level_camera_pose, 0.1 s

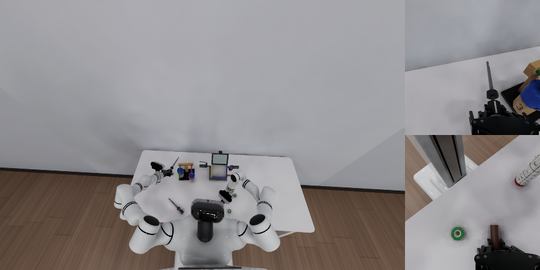R 160 1266 371, -19 96 -19, -71 0 70, 17. L -273 1207 589, 29 74 61, 92 -4 -39, 26. Camera 1281, 0 78 63, 100 0 0
R540817343481596481429500570017 L432802397529574561592496461026

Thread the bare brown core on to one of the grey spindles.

R540817343481596481429500570000 L430794394536571560589492456000
